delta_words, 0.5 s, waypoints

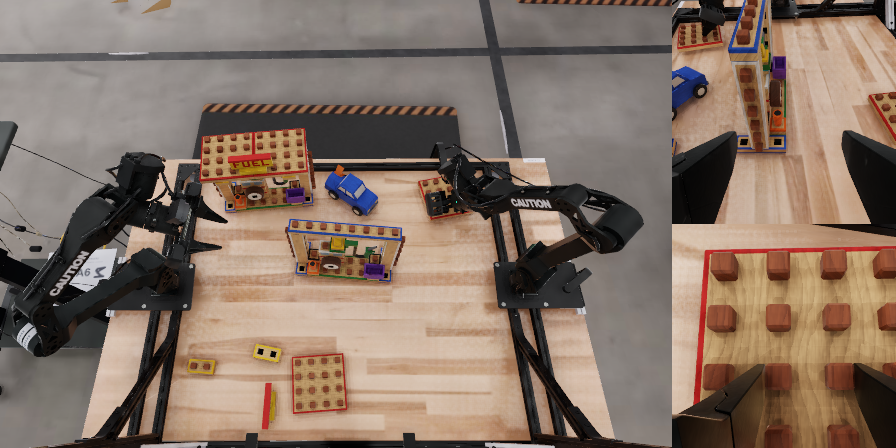R 307 1012 540, -11 87 49, 98 1 20, 45. L -263 794 344, 87 49 -7, -8 1 -100, 55. Camera 1050, -1 91 42, 100 1 0

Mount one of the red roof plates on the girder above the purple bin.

R right 11 up 55 near 39 tipaway 0 close 14 L right 1 down 2 away 1 tipnear 1 tipleft 1 open 1
